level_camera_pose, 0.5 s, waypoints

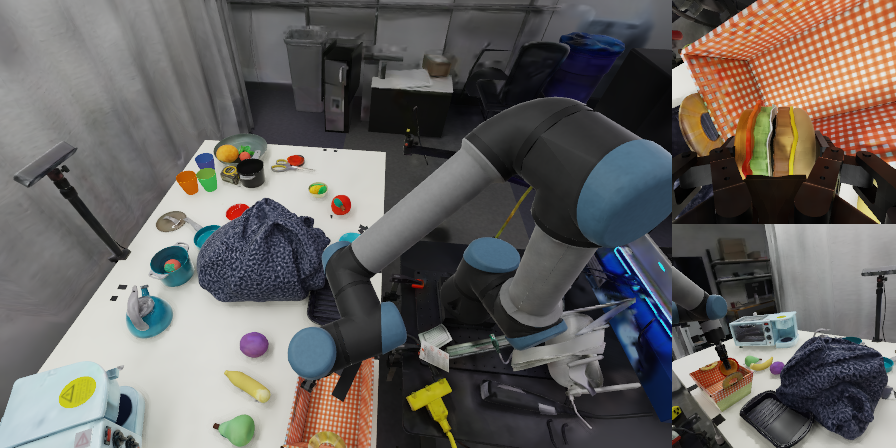R -27 775 290, 4 95 31, -48 30 -83, 56. Camera 910, 0 73 69, 100 0 0
R493694323504595531452530417056

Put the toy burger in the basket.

R493715329505595532450530419017
